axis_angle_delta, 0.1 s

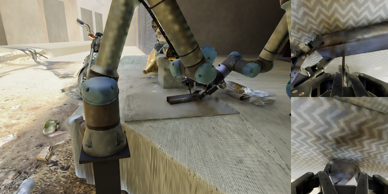R 321 -49 47, -7 74 -67, -100 -9 0, 57. L 351 -10 90, 73 -13 -67, 18 98 1, 8. Camera -588 450 369, 93 -20 -31, -21 -98 0

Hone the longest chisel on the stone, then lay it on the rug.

right position: 0.0 0.0 0.0; gripper: 1.8
left position: -0.2 1.6 -0.1; rotation: -0.20 -0.98 0.02 0.5; gripper: 0.0
